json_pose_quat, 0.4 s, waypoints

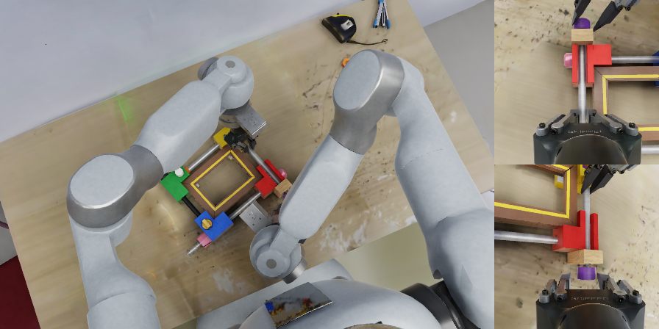R 268 -125 48, 36 -36 -86, 24 -86 46, 43. L 418 -91 46, -25 -7 -97, -27 96 0, 13. Camera 145 41 1239, 20 -9 -98, -42 -91 0
{"right": {"position": [0.268, -0.125, 0.048], "rotation": [0.215, 0.951, 0.161, 0.155], "gripper": 0.043}, "left": {"position": [0.418, -0.091, 0.046], "rotation": [0.131, 0.137, -0.982, 0.018], "gripper": 0.013}}

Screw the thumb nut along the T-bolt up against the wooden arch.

{"right": {"position": [0.269, -0.127, 0.048], "rotation": [0.238, 0.944, 0.164, 0.163], "gripper": 0.023}, "left": {"position": [0.417, -0.091, 0.045], "rotation": [0.130, 0.139, -0.982, 0.016], "gripper": 0.000}}
